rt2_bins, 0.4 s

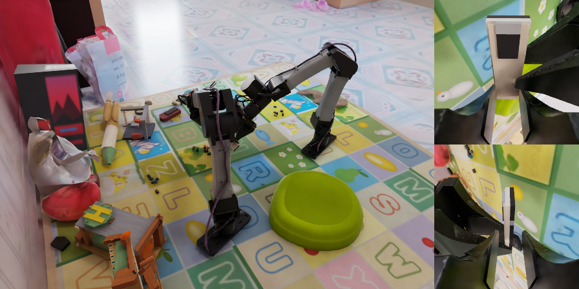R 213 19 133, 35 64 -68, -33 -59 -73, 31. L 190 56 125, -31 -59 -74, -35 -66 67, 30. Camera -418 802 873, 53 -58 -62, -73 -68 0

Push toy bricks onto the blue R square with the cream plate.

0 128 128 128 128 128 128 178 128 128 128 128 128 128 255
